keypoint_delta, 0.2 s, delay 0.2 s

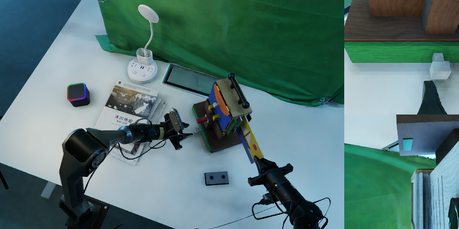R 279 845 228, -30 49 81, -94 -5 -32, 4. L 60 966 377, 79 55 26, 31 0 -95, 35. Camera 1020, 0 91 42, 100 0 0

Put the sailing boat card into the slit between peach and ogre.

R495489515497510492506510495 L500500500502500496499499504
